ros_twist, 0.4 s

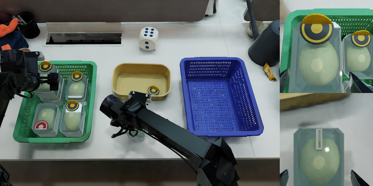R 341 21 89, 38 -13 -92, -24 -97 3, 88. L 459 367 166, 56 1 -83, 1 -100 0, 88. Camera -1 4 872, 51 1 -86, 2 -100 0

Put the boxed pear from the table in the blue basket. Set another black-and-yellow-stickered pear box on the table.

right_twist: {linear: {x: 0.020, y: -0.006, z: -0.079}, angular: {x: 0.00, y: 0.00, z: -0.01}}
right_gripper: {position: 0.086}
left_twist: {linear: {x: 0.033, y: 0.004, z: -0.071}, angular: {x: 0.00, y: -0.08, z: 0.01}}
left_gripper: {position: 0.086}
